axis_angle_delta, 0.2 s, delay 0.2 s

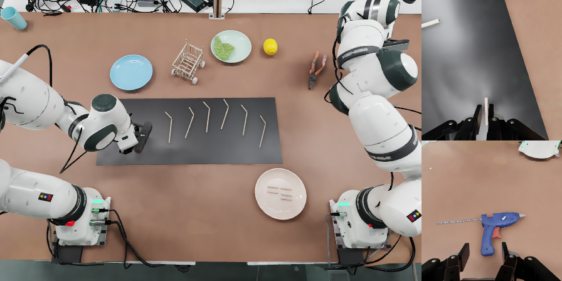R 527 -657 93, -66 -15 -74, -22 98 0, 54. L 252 360 15, -3 2 -100, -95 29 3, 15. Camera -105 33 1017, 36 0 -93, 1 -100 0

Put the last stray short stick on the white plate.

right position: 0.0 0.0 0.0; gripper: 5.4
left rotation: -0.05 0.01 -1.00 0.1; gripper: 0.0
